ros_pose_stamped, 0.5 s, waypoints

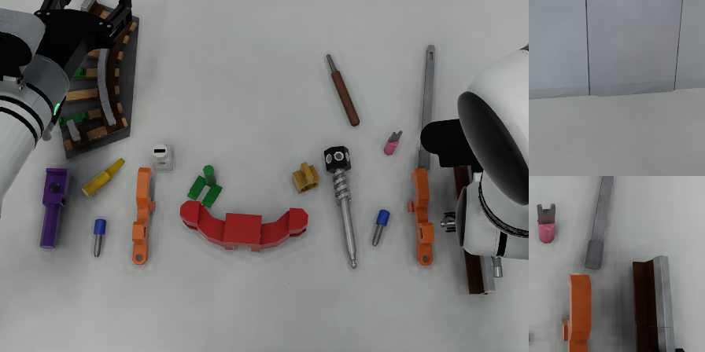R 331 -262 50, 28 -27 -92, 1 -96 28, 13. L 549 208 208, 92 -20 -34, -21 -98 0, 63. Camera 110 14 790, 35 0 -93, 0 -100 0
right_pose: {position: {x: 0.3305, y: -0.2623, z: 0.0495}, orientation: {x: 0.980, y: 0.022, z: 0.137, w: 0.141}}
right_gripper: {position: 0.0128}
left_pose: {position: {x: 0.5487, y: 0.2083, z: 0.2077}, orientation: {x: 0.815, y: -0.087, z: 0.570, w: 0.060}}
left_gripper: {position: 0.0632}

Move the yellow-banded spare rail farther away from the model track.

right_pose: {position: {x: 0.3296, y: -0.2628, z: 0.0353}, orientation: {x: 0.980, y: 0.022, z: 0.137, w: 0.143}}
right_gripper: {position: 0.0000}
left_pose: {position: {x: 0.5488, y: 0.2082, z: 0.2078}, orientation: {x: 0.815, y: -0.087, z: 0.570, w: 0.060}}
